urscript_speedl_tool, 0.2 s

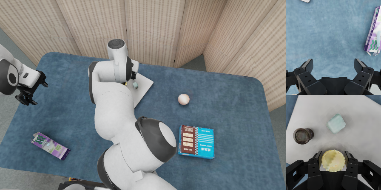R -109 856 494, 0 100 1, -11 1 -99, 45. L -470 695 341, 1 100 0, -29 0 -96, 85. Camera 897, 0 90 44, 100 0 0

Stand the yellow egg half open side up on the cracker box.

speedl(in_tool([-0.004, 0.000, -0.098, 0.00, 0.00, 0.00]), a=5) # right
rq_move(239) # right
speedl(in_tool([-0.003, -0.002, 0.002, -0.01, 0.00, 0.00]), a=5) # left
rq_move(0) # left
